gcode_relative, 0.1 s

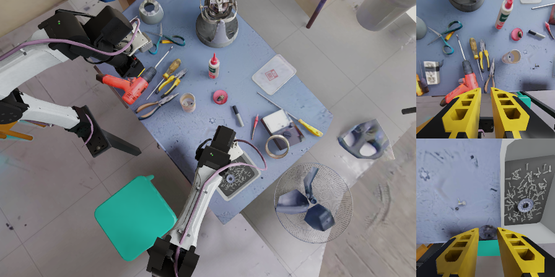R 338 -82 88, 6 5 -100, 0 -100 -5, 29. L 298 296 233, 37 -3 -93, 11 -99 8, 16. Camera 279 -132 903, 11 16 -98, 83 -56 0

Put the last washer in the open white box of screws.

T1 G91 G1 X2.6 Y-11.6 Z0.4 A-0.1 B-0.1 C-0.9 S24.0
T2 G91 G1 X0.0 Y0.0 Z0.0 A0.0 B0.0 C0.0 S15.3
